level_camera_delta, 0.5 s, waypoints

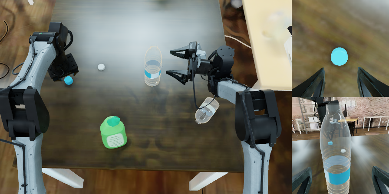R 100 747 525, -98 0 18, 18 1 98, 89. L -308 827 515, -8 99 12, 88 1 47, 50. Camera 883, 1 89 45, 100 -1 0

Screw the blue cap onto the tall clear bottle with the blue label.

R442498512502500500501 L494541508502500500499
